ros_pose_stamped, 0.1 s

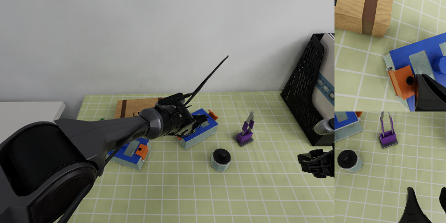R 225 -279 164, 57 5 -82, 9 -100 0, 37. L 390 0 69, 50 -15 -86, 17 -95 27, 0. Camera 13 42 567, 67 2 -74, 0 -100 -3
right_pose: {position: {x: 0.2247, y: -0.2785, z: 0.1644}, orientation: {x: -0.953, y: -0.043, z: -0.299, w: 0.013}}
right_gripper: {position: 0.0368}
left_pose: {position: {x: 0.3904, y: 0.0003, z: 0.0691}, orientation: {x: 0.956, y: 0.119, z: 0.246, w: 0.108}}
left_gripper: {position: 0.0000}

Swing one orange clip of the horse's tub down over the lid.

right_pose: {position: {x: 0.2246, y: -0.2786, z: 0.1643}, orientation: {x: -0.953, y: -0.043, z: -0.299, w: 0.013}}
right_gripper: {position: 0.0375}
left_pose: {position: {x: 0.3860, y: 0.0057, z: 0.0770}, orientation: {x: 0.959, y: 0.122, z: 0.236, w: 0.098}}
